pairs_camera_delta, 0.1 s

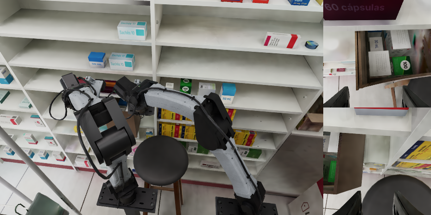R -77 7 900, 2 13 99, 100 3 -2, 33. L -248 -10 883, 17 3 98, 98 8 -17, 53. Camera 886, 0 -68 -73

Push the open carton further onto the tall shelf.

R: position x=+29 y=-14 z=-28 rotation rx=+3.3 ry=+0.2 rz=+2.5 grip=+1 | L: position x=+10 y=+21 z=-16 rotation rx=-0.1 ry=-2.4 rz=+1.5 grip=+14
